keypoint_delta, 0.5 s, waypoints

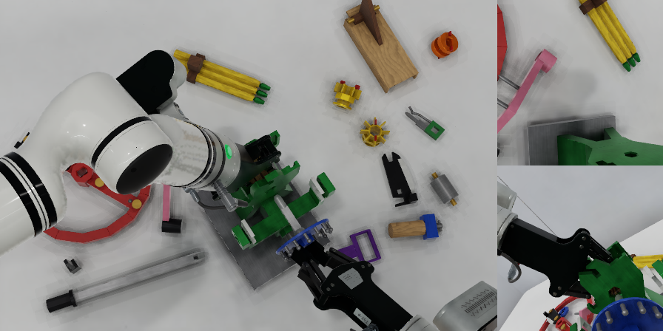R 68 840 130, -69 26 68, 65 64 41, 17. L 10 829 223, 33 93 17, 79 -37 49, 23. Camera 935, 0 96 27, 100 0 0

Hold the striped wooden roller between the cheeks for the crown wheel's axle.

R491500509512510509489489494 L502500500478509489514492511
